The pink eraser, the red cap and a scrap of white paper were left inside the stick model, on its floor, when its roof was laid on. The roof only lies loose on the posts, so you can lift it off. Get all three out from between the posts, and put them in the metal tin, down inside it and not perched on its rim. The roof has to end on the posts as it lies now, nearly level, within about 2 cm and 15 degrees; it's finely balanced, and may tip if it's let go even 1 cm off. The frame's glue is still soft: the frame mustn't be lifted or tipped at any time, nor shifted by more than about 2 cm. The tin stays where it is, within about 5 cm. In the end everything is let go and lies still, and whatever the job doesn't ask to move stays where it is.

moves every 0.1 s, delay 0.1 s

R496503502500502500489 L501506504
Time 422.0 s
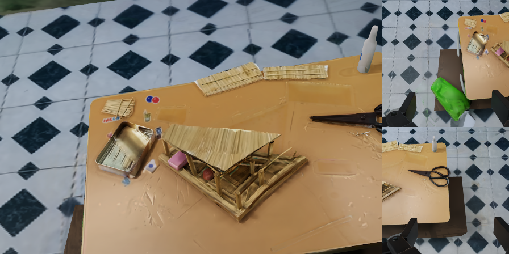C548 R591571350495588547600501508088 L412575339499588547600498506088

R492505504499505501489 L502511508498501500500
R480512509498511502489 L506526520496502500500
R471517512497515503500 L509537528494503501500
R459524517497521504500 L513551538493504501500
R455527519496524504500 L513556542492505501500
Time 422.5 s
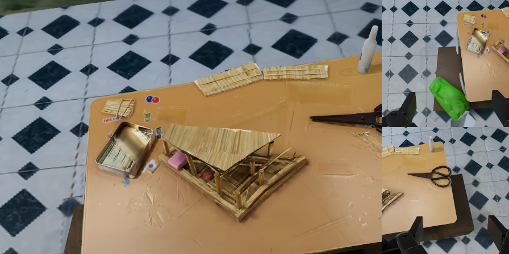C548 R583576353499589546600504493076 L414585346500590543600499503088

R451530520496526504500 L514560545492505501500
R451529520495525504500 L514560545492505501500
R451529521496526505500 L514561545492504501500
R451528521496526505500 L514560545491505501500
R451529521496526505500 L514559545491505501500
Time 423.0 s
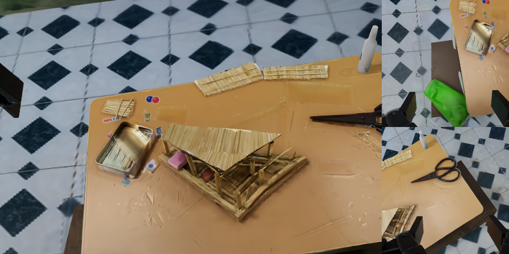C548 R561589361510592537588509454076 L420612367501595531600500496088

R451528520496525505500 L514559545491505501500
R451529520496526505500 L513557543492504501500
R450528520496526504500 L512554541493504501500
R450528520496526504500 L510544534494504501500
R450528520496525505500 L509537528495503501500
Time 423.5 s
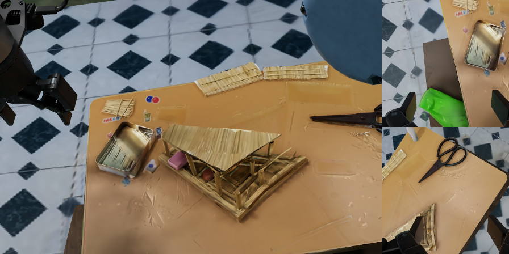C548 R536603371517596524558510419076 L425640387502599517599500488088

R450529520496526505500 L506524519497502501500
R450529521496526505500 L504516513
R450529521495526505500 L501506506
R450529520495525505500 L501502503
R450529520495526505500
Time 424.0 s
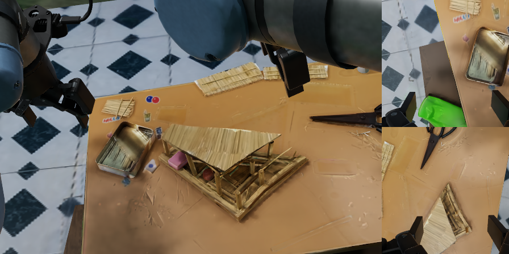C548 R513617379516598510521506402076 L427647393502599514599500487088

R451529520496526504500
R450529520496526504500
R450529521496526504500
R453527519496524505500
R456526518496523504500
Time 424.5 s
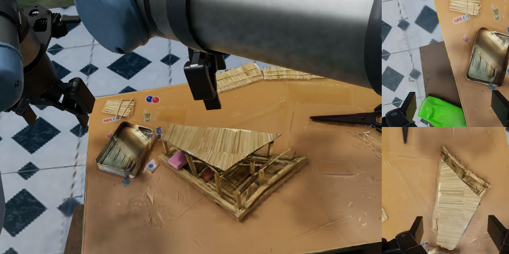C548 R493629387512599498484500401076 L427647393502599514599500487088

R464521515497518503500
R470517513498515502500
R481511508499510502500
R487507505499507502500
R494503502499503501500
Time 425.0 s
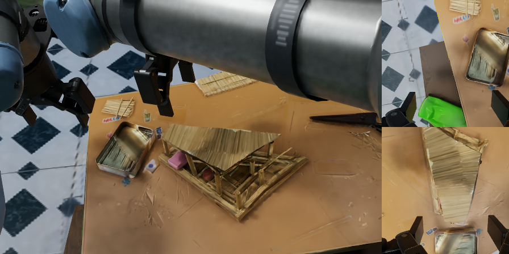C548 R478637392506599492459495409076 L427647393502599514599500487088

R498501501
hold
hold
hold
R499505499500500501500
R499509499500500502500
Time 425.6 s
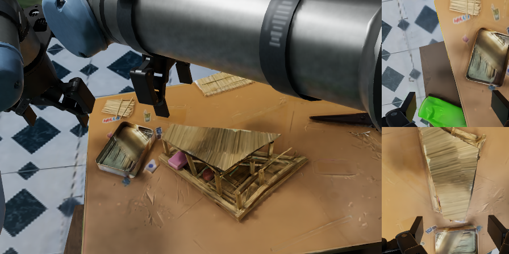C548 R477637392506599491458495409076 L427647393502599514599500487088

R497521496501500505500
R496529495501500508500
R497536494501500507500
R498535497500500505500
R499531499
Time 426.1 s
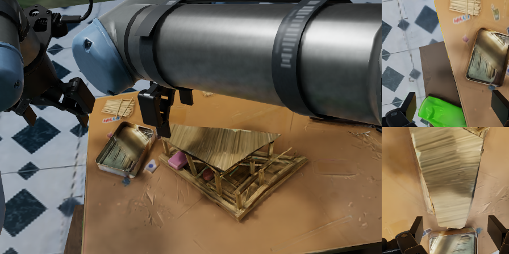C548 R476650390497600492459492409076 L427647393502599514599500487088

R500528500
R500520500
R501515500
R500507500
R500503500
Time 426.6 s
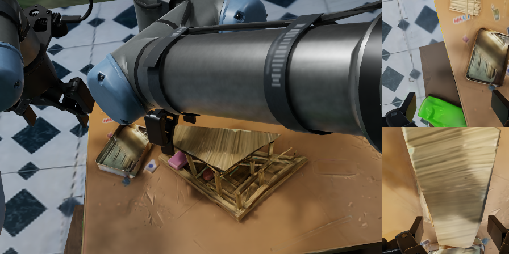C548 R476659390496600492459491409076 L427647393502599514599500487088

R500501500500500499463
R500500500500500499463
R500500500500500500465
R499500499500500500482
R499500499500500500485
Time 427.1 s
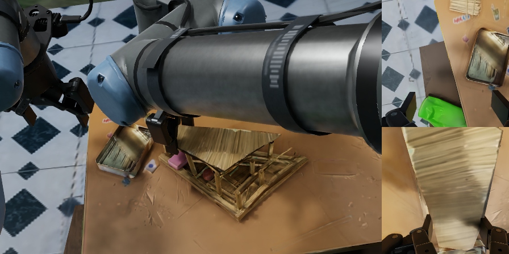C548 R476659390496600492459491409055 L427647393502599514599500487088

R500499500500500500485
R500499500500500500485
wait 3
R500494500
R500488500
R501476500
R502469500
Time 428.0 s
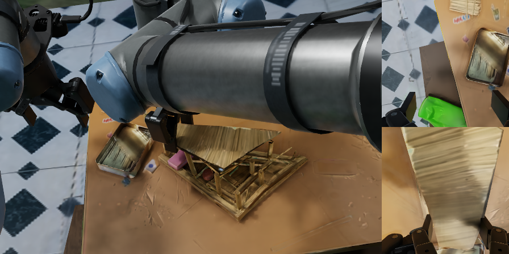C548 R476656390497600492458491410055 L427647393502599514599500487088

R510473497 L505501498500503500473
R519481494 L511501496500505499473
R534491488 L526502491502513498474
R543495485 L537502488503518498489
R556499481 L550503484505525498500
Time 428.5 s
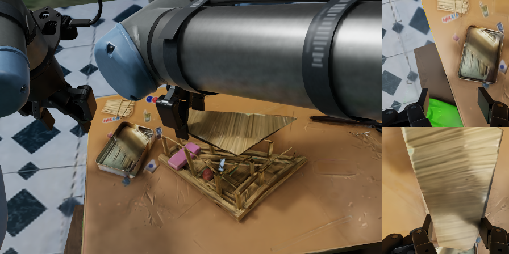C548 R484648387496600492458491410055 L433647391504599515597499477061

R562498479 L555503482505528497500
R567498477 L556503481506528497500
R567498477 L553503482505527497500
R568499477 L544502485504522498500
R568498477 L536501488503518498500
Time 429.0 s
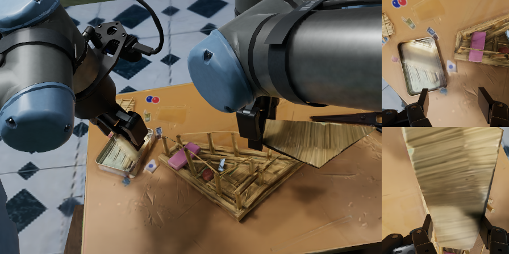C548 R516647378496600492458491410055 L459649384516597518577499436061

R563498478 L523500492503512498500
R558499479 L516500495502508499500
R547499484 L507500498501504499500
R539499487 L504500499
R525499492
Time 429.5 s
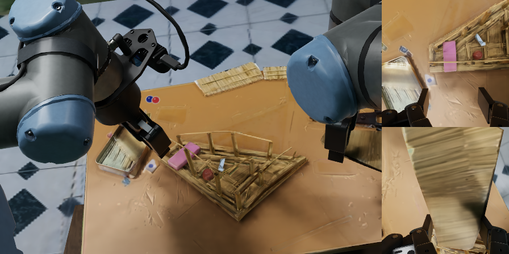C548 R540646370496600492458491410055 L466650382520596519569500428061

R518500493
R508500497
R504500499
hold
hold
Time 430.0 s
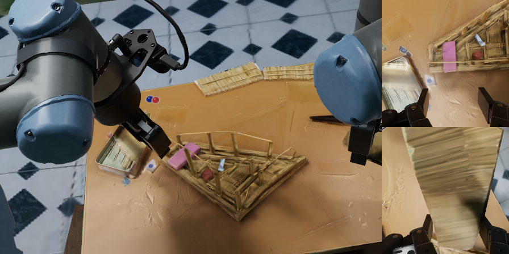C548 R545646368496600492458491410055 L466650382520596519569500427061

L501505501500499500473
L503510502500499500473
L507523505500498500474
L510532507500499501489
L510537507
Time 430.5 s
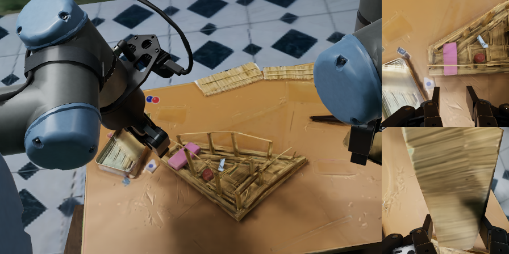C548 R545646368496600492458491410055 L467655383520596519570500429034

L509535507
L507530505
L506526505
L504518503
L503513502
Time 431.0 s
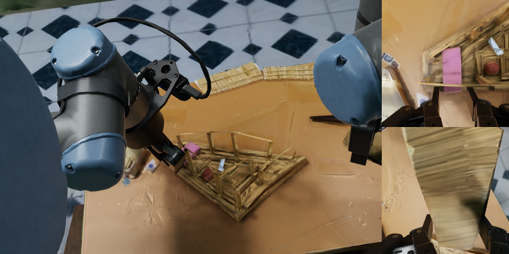C548 R545646369496600492458491410055 L470669386519596519570500429034

L501506501
L500503500
L500501500500499500479
L500501500500500500479
L500501500500500500480
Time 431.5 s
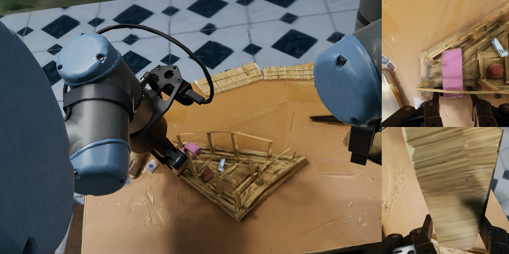C548 R545646369496600492458491410055 L471671387519596520571500429020

L500500500500500500493
L500500500500499500492
L500500500500500500492
L498497498
L497494497
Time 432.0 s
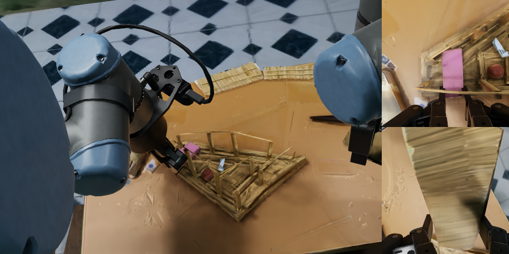C548 R545646369496600492458491410055 L471671387519596520570500429020

L489490489
L481488483
L474486476
L472485475
L472485486500498500490
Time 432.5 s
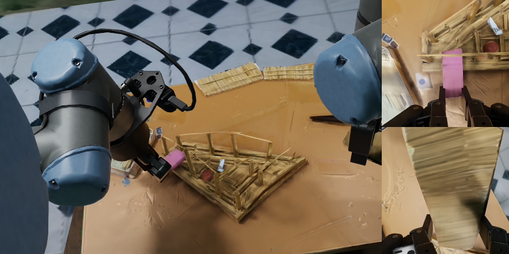C548 R545646369496600492458491410055 L464667379519596519570500429020

L472487497500496500490
L476490517500494500490
L478491529501493500490
L480493538500492500490
L479495537500491500490
